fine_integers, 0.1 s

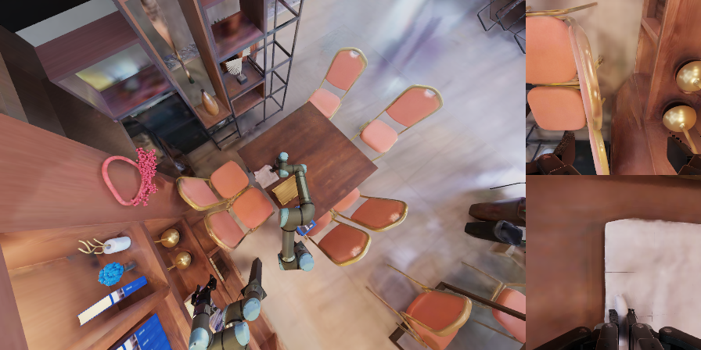R 741 -521 20, 1 26 -96, 7 96 26, 10. L 370 311 431, 49 0 -87, -1 100 -1, 87. Camera 488 -211 1445, 19 -14 -97, -59 -80 0
74124,-52056,2003,1098,31101,4167,957,37038,31067,43114,-243,26326,-127,8734

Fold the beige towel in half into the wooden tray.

74096,-51909,2188,896,31111,4155,13,37040,31067,43119,-243,26325,-127,8735
